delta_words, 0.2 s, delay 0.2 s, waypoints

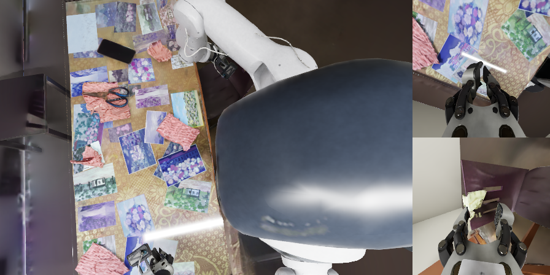R 124 952 576, 76 62 20, -54 77 -33, 60. L -167 870 -240, -27 88 38, 82 0 58, 0. Camera 1002, 0 98 20, 100 0 0

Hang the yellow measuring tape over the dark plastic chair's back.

R left 6 up 22 near 2 tipnear 1 tipleft 3 open 1 L right 0 tipaway 0 open 1
